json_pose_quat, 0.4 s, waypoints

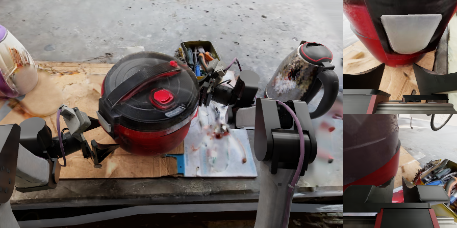R 536 -118 87, 44 90 -2, 90 -43 5, 23. L 380 122 68, 50 -86 -9, -86 -50 -2, 87. Camera -3 2 710, 58 -9 -81, -5 -100 7
{"right": {"position": [0.536, -0.118, 0.087], "rotation": [0.357, -0.594, -0.394, -0.603], "gripper": 0.023}, "left": {"position": [0.380, 0.122, 0.068], "rotation": [0.330, 0.635, -0.373, 0.590], "gripper": 0.087}}

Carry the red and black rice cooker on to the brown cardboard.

{"right": {"position": [0.520, -0.090, 0.083], "rotation": [0.396, -0.575, -0.422, -0.579], "gripper": 0.025}, "left": {"position": [0.378, 0.124, 0.076], "rotation": [0.323, 0.628, -0.380, 0.598]}}
